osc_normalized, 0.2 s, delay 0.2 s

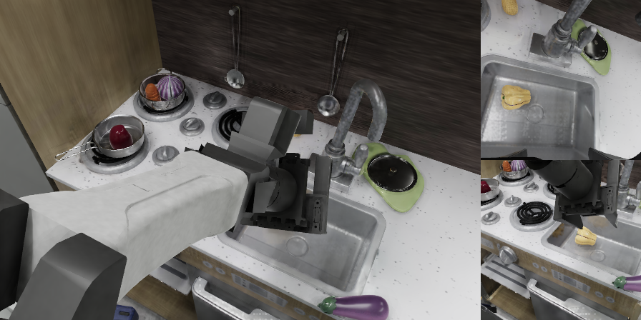R 311 -50 151, 63 -21 -75, 10 -93 35, 73. Camera -24 -131 672, 59 31 -75, 47 -88 0

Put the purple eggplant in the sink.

[-0.080, -0.056, 0.005, 0.091, -0.079, -0.367, -0.99]
